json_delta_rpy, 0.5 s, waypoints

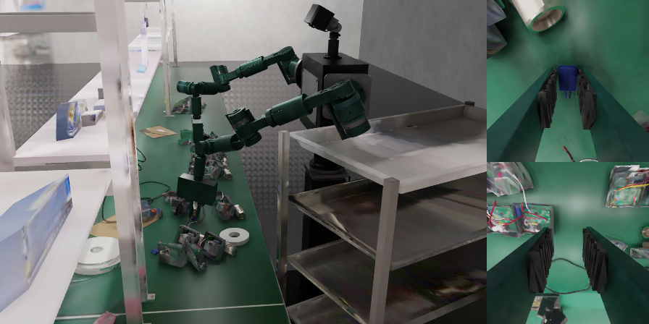R 465 -300 183, 0 -4 -100, -4 100 -4, 26. L 490 32 31, 12 -9 -99, -91 38 -15, 20. Camera 473 1775 891, -10 -93 -34, -99 10 0

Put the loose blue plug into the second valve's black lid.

{"right": {"position": {"x": -0.2, "y": 0.1, "z": -0.2}, "grip": 0.32}, "left": {"position": {"x": -31.0, "y": -61.4, "z": 71.4}, "rotation": {"roll": -2.7, "pitch": 2.1, "yaw": 6.0}, "grip": 0.20}}
